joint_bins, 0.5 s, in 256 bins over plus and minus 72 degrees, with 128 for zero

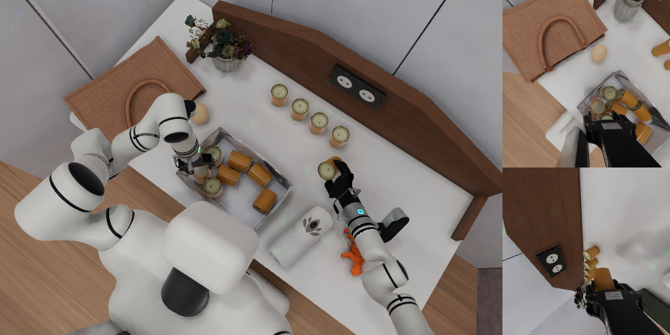R joints 30 84 28 74 30 14 -35, 422 -78 122, 55 69 -48, -64 -2 -76, 50. L joints -19 -107 100 119 -37 -121 -85, 214 227 119, -1 0 -100, 71 -70 0, 59. Camera 76 -66 1118, 22 17 -96, 59 -81 -1

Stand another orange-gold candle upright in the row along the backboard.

133 130 126 111 139 135 150 154 126 137 135 128 119 135 118 249
